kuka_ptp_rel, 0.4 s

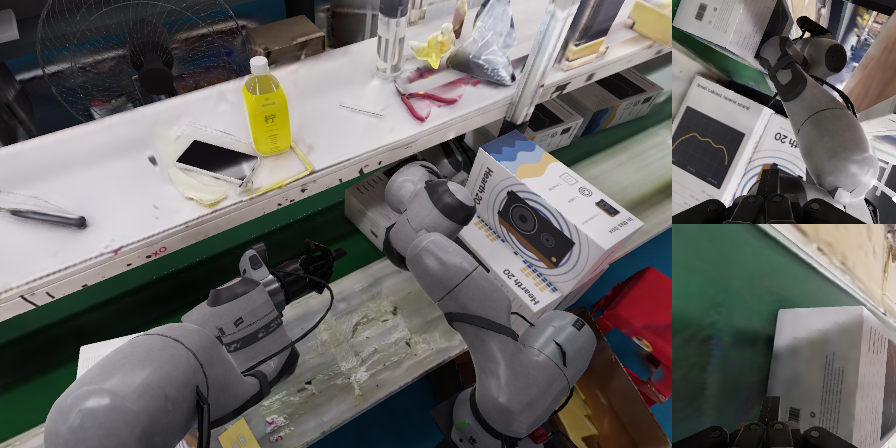R joints 12 76 -58 -81 11 165 -20, 707 -792 98, 21 -80 -57, 7 -57 82, 0. L joints -60 -9 25 -145 -118 133 31, 397 -136 312, 20 -96 -21, 42 -11 90, 1. Camera -44 119 1067, 54 -30 -79, -49 -87 0

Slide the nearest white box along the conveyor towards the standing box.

R: PTP_REL {A1 6.70, A2 -0.59, A3 -1.53, A4 -4.56, A5 -0.05, A6 -1.74, A7 2.20}
R: GRIP(0.0)
L: PTP_REL {A1 0.34, A2 5.03, A3 1.25, A4 2.71, A5 -4.39, A6 -4.06, A7 1.04}
L: GRIP(0.5)
